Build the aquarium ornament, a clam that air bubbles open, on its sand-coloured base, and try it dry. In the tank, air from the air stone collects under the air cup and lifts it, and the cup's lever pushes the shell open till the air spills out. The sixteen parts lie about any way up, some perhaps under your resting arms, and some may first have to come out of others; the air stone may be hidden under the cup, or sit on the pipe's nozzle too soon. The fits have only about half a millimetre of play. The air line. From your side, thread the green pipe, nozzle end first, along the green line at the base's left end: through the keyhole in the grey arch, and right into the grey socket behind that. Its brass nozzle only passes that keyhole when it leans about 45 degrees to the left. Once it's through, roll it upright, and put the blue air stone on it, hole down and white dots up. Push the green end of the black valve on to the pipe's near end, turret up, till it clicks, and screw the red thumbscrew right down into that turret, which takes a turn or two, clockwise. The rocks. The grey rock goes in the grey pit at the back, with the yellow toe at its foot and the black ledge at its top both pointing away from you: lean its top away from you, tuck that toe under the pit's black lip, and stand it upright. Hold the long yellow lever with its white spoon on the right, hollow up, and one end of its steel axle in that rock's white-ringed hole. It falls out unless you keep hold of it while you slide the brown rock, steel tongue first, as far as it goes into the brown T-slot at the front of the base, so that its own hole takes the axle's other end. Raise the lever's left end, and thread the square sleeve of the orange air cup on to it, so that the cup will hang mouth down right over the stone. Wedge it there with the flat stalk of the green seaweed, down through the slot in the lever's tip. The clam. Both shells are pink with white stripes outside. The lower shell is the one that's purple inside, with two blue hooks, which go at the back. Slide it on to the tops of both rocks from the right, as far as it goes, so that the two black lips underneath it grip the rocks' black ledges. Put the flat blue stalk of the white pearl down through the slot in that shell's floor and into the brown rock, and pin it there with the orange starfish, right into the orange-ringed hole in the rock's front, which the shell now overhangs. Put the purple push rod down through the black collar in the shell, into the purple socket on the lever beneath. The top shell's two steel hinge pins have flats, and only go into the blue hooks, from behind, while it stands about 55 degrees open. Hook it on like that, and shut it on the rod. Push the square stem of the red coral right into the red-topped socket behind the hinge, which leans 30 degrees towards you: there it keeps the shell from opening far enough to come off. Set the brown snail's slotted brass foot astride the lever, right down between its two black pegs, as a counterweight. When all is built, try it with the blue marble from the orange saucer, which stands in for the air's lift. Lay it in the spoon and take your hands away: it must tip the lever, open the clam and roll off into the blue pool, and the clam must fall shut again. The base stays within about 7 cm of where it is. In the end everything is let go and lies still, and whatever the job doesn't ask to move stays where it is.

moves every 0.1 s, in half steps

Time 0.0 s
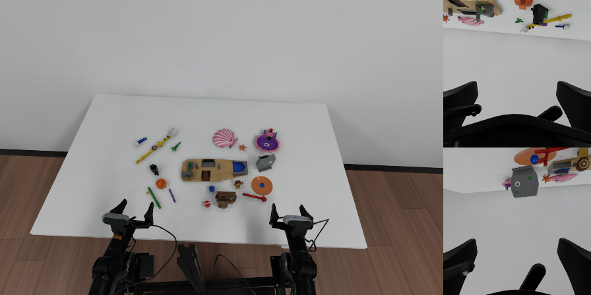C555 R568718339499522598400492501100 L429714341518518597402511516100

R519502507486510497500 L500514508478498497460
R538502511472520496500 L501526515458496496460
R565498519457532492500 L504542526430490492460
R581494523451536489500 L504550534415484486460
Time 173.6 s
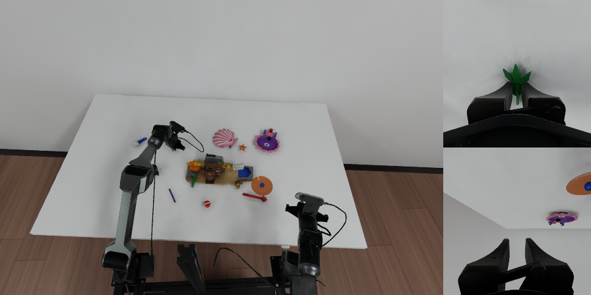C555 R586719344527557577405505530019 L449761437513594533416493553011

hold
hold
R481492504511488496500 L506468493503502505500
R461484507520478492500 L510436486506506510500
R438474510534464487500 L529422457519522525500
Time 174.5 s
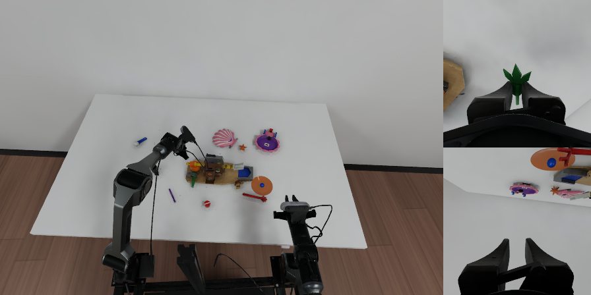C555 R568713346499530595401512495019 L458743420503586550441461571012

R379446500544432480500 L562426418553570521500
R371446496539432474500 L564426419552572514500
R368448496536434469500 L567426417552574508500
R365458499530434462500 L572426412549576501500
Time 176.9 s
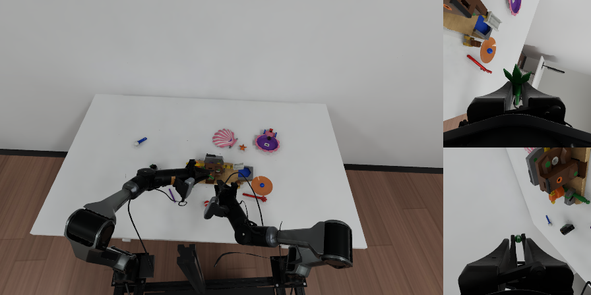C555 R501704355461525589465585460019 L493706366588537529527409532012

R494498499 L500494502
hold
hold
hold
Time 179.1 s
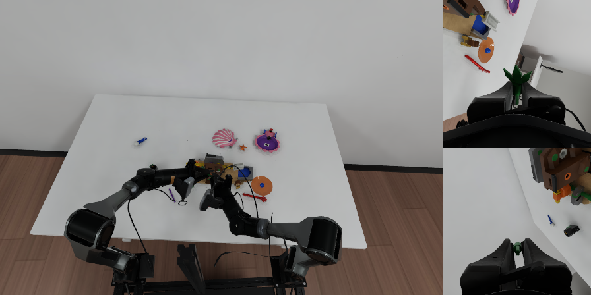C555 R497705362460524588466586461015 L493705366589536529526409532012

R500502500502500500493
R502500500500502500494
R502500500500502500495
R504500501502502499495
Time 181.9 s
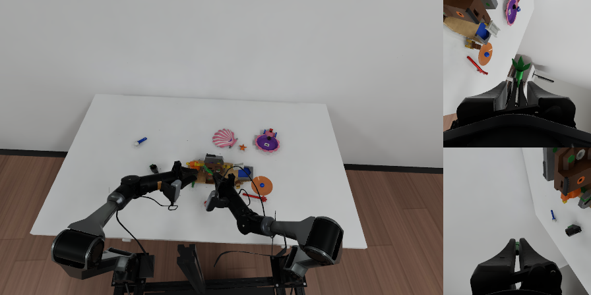C555 R499705365449515585474591469004 L480701362585532542516409538025

R489490502522454495500 L395524492466412469500
R488492499516452493500 L386528496465408465500
R487496495511452490500 L381534492464410463500
R489502493506454485500 L380538486462416460500
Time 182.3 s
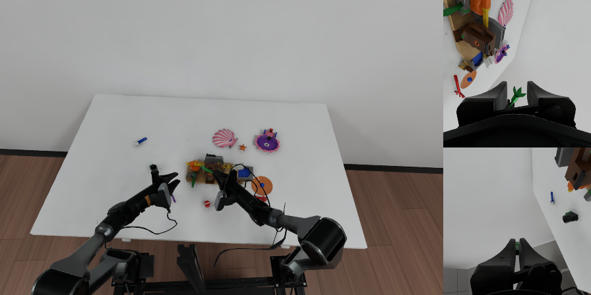C555 R498703366432509573484595473004 L464703361564528571482415550025

R493506494503454480500 L379542482461420458500
R494504499502466484500 L425528488461442456500
R494502499501476488500 L471516493463464456500
R497502503500484490500 L506504499465478455500
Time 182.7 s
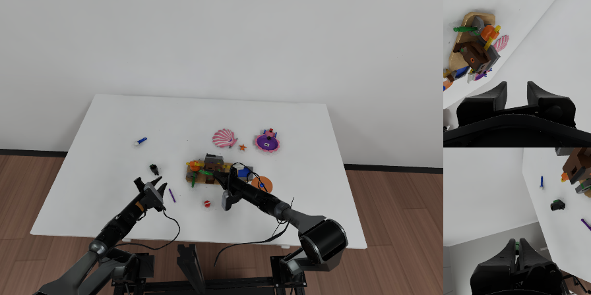C555 R498704365419516557500596473004 L450707359542533585444436552025

R499502506500488492500 L518494502470482454500
R499502506500488492500 L519488505472484454500
R499504506498488491500 L520490503470484454500
R498502508501486486500 L532486503454476436500
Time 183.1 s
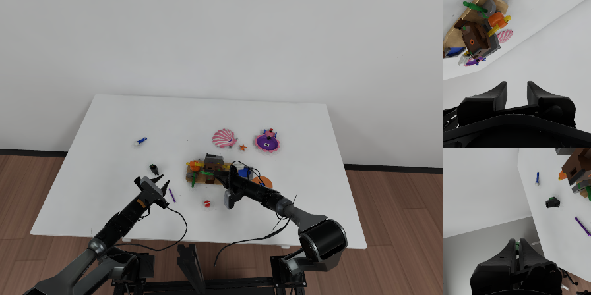C555 R499704365417519552506596474004 L452704360542533584427457553025

R500502510502482482500 L544484504435466417500
R500502508501486486500 L551486504423460408500
R501504506498494491500 L551492500421458409500
R499504504 L550494497422454414500
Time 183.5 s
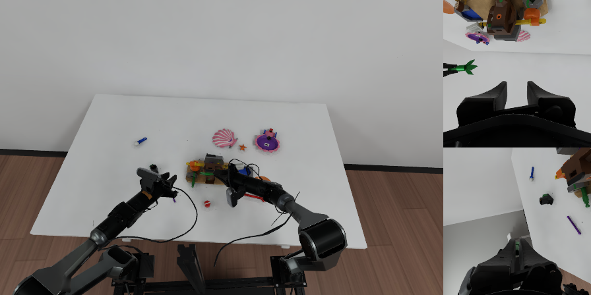C555 R499704365414525545515596476004 L460700361545543578411523539025

R498502508 L548494499421452418500
R498500508 L545494500421450424500
R498500508 L546494498420452428500
R499500506 L546496495418450429500
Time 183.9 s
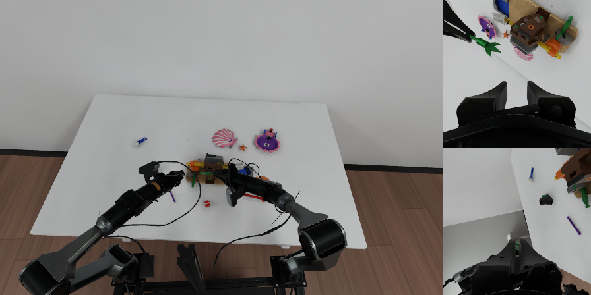C555 R499704366415525546515596476004 L468698362546555570427568494025

R499500504 L545496494416448431500
L547492493417448433500
L549492491415446435500
L547494491415448441500
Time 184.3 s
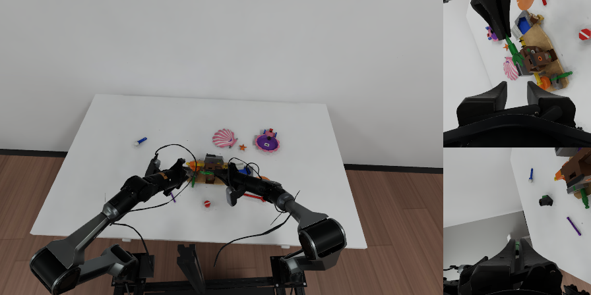C555 R499704366415526546515596475004 L476695361550565557465575444025

L545494492416450445500
L545512500435462460500
L550528508451474472500
L545544517473486485500
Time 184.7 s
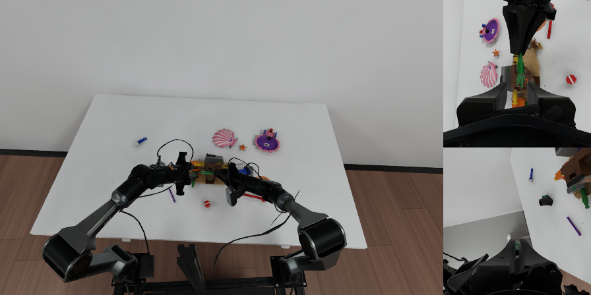C555 R499704366415526546515596475004 L483696362555571545496556417025

L540548522487494495500
L529532515
L517520506
L509512498
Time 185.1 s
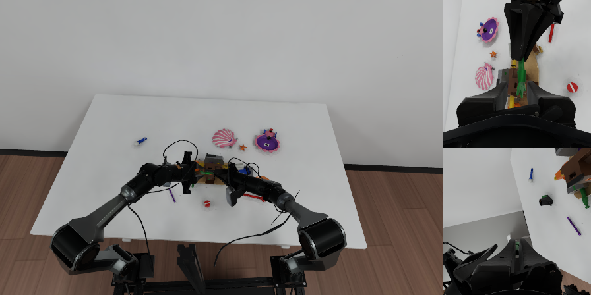C555 R499704366415526546515596475004 L486699364555571544498554416025

L505512497
L505512497
L505512497
L503510497
L501508496
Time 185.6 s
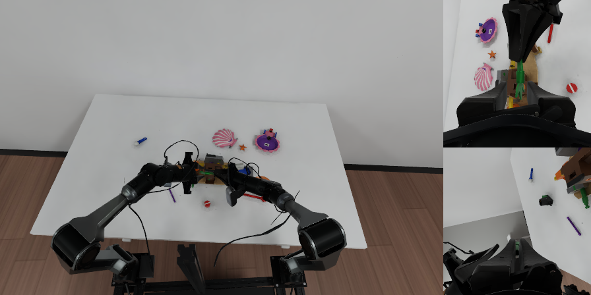C555 R499704366415526546515596475004 L487700364555571544498554416025

L500506498
L500504498
hold
hold
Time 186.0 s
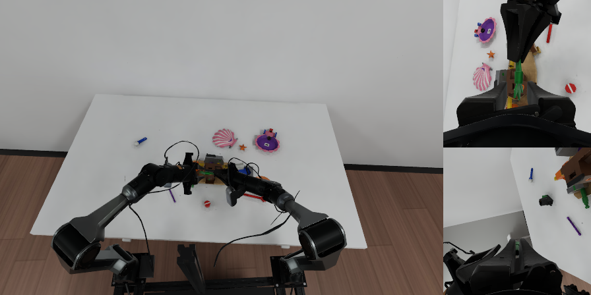C555 R499704366415526546515596475004 L487701364555571543498553415025

hold
L504508507498500500500
L509518514
L515520516496502499500
L517516514
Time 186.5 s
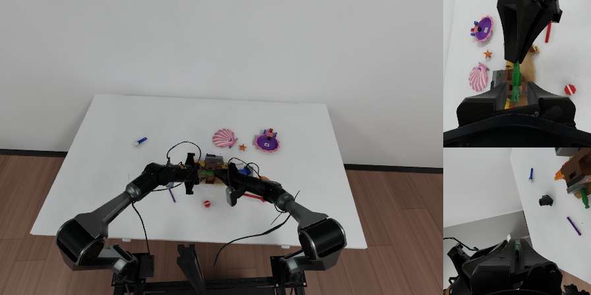C555 R499704366415526546515596475004 L489704365555573541497551414025

L516512510
L512502509
L512500509
L512502509500502498500
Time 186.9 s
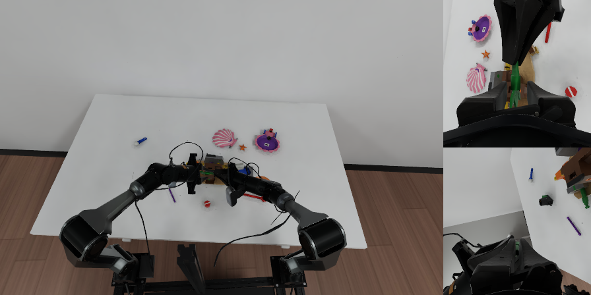C555 R499704366415526546515596475004 L490707366555573541498550413025

L514504510
L514502510
L512496509
L509490506
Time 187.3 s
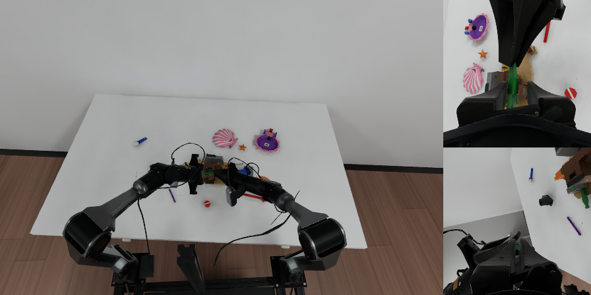C555 R499704366415526546515596475004 L491709367554574540497549413025

L507486506
L505486503503502497495
L505486503503502497495
L505488505502502499492
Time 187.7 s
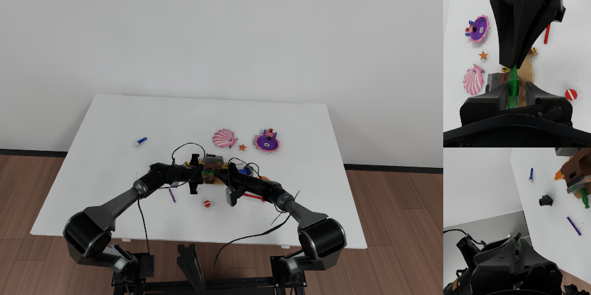C555 R499704366415526546515596475004 L492709367555573540497549413020

L503490505502502499492
L501494502500500500492
L500500500498500500494
L498500500498500500495
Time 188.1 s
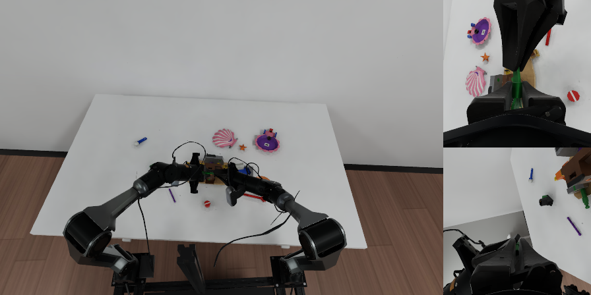C555 R499704367415526546515596475004 L492708367556573540497550413012

L498500501500500500495
L500500500500500500495
L500500500500500500506
hold
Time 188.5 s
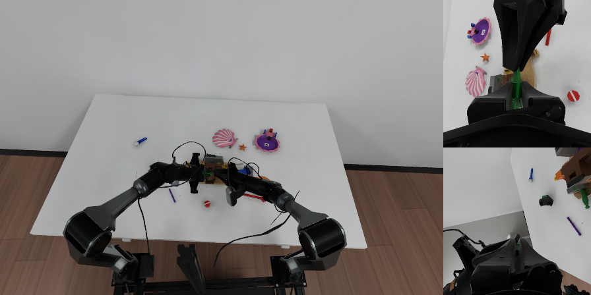C555 R499704367415526546515596475004 L492708367556573540497550413011

hold
hold
R500500500500500500514
R500502500500500500514
R500502500500500500508
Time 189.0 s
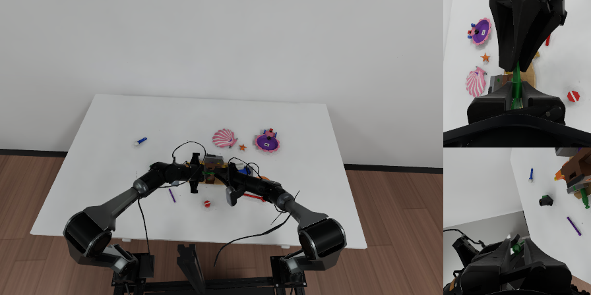C555 R499704367415526546515596475016 L492707367556573540497550413011

hold
hold
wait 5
R529492482 L491508512518510512500
R559484467 L482516525537518525500
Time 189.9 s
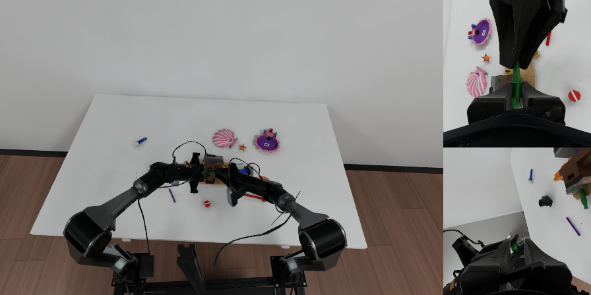C555 R499704366415526546515596475017 L492707368556572540496551414011

R593488462490524508500 L469528544564530542500
R609498466478548513500 L460536554580540554500
R619508477470568524500 L458536564588548562500
R630516488464582529500 L457532568589552568500
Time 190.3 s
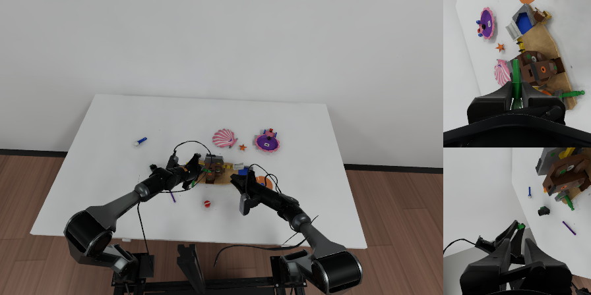C555 R515703360424525560504594466017 L486712376548567557466574442011

R636520489465584535500 L459532568586556570500
R639526487465584537500 L462532565584558569500
R638530483465580543500 L468532558579562566500
R636532481466580548500 L471532555576564563500
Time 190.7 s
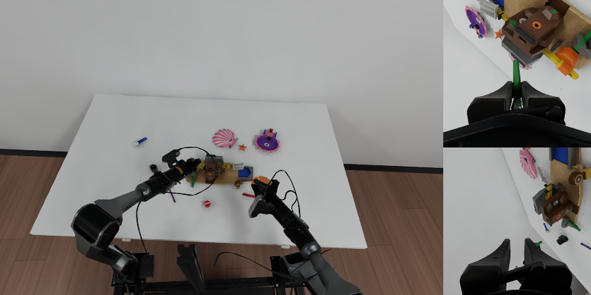C555 R539707357456527586463581456017 L479719388546554571424565500011

R635532478467578552500 L473534553572566560500
R633532476471578555500 L476536550570568560500
R630532473472578557500 L475538544568568553500
R626530470474580558500 L474540539563568548500
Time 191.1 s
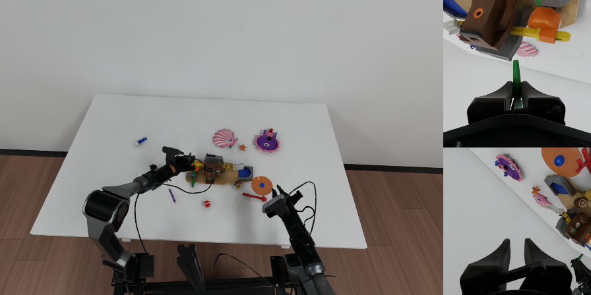C555 R560711353488532594424558470017 L473726398556543570417530548011

R615530467474578558500 L476534533557562536500
R605530465476576560500 L480526532551556526500
R594524467478574559500 L489526520538540515500
R587520469480572557500 L493532511525528508500
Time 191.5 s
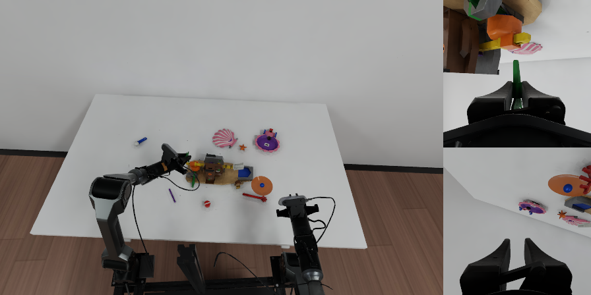C555 R577717348514546588404527501017 L469733403569536563432504573011

R574514472484566552500 L500522502514514503500
R564514474487558548500 L502508499508508500500
R539508482491538531500 L502496499504504499500
R518504492494518515500 L502492499
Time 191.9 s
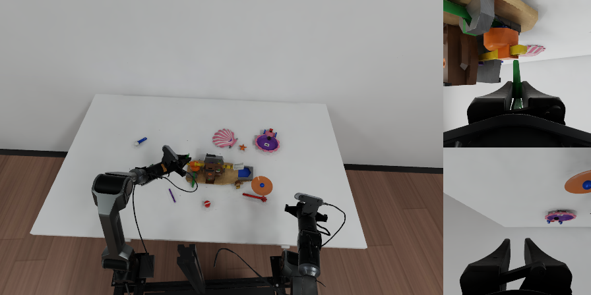C555 R586719344527556578404505529017 L469735403571535561435499576011

R507498497 L502494499
R504496499 L502494499
R504496499 L500494500
R504496499 L500496500
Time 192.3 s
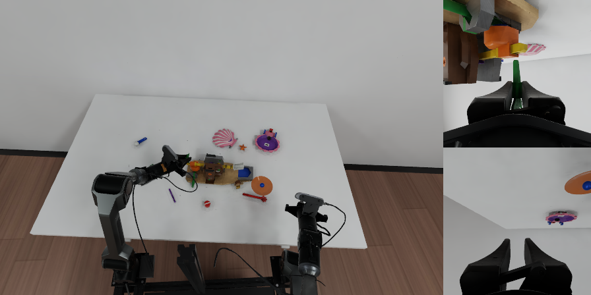C555 R586719344527557577405504530017 L470735403572534561436499576011

R504496499
hold
hold
hold
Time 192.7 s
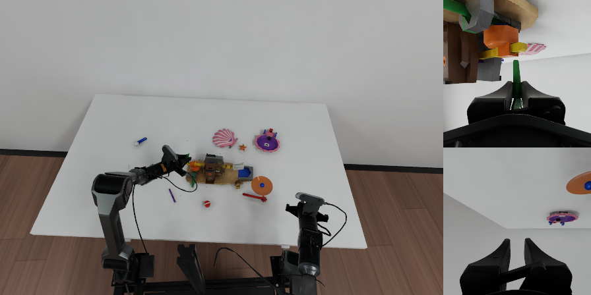C555 R586719344527557577405505530017 L470735403572534561436499577011

hold
hold
L500504502
L499508506
L503514505500502500500
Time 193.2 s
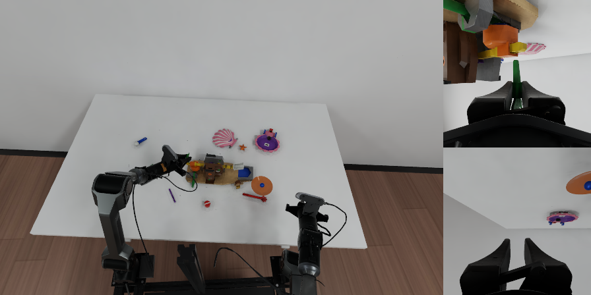C555 R586719344527557577405505530017 L470735403572534560436500577011

L504520501
L507518497
L509512496
L508506492
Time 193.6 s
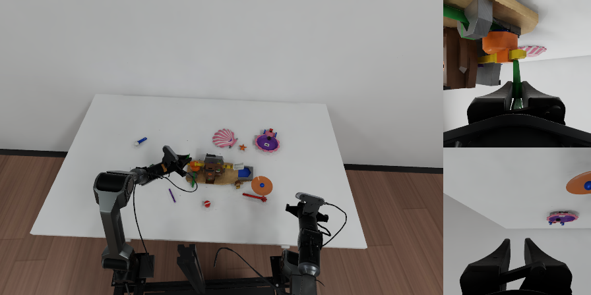C555 R586719344527557577405505530017 L470737404572534560436500577011

L505506487
L504508482
L503508478
L503508488
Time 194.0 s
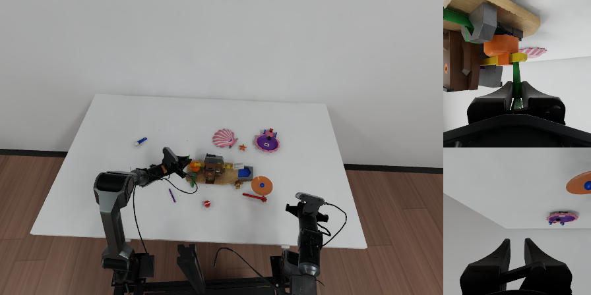C555 R586719344527557577405505530017 L470738402572534560436500577011

L503508497
L501508502
L499512504
L499516504
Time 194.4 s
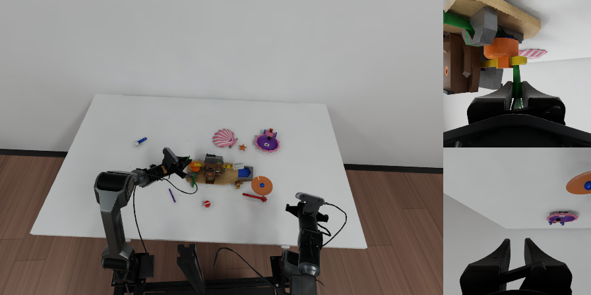C555 R586719344527557577405505530017 L470739402572534560436500577011

L501512502
L502506500
hold
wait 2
L502508500
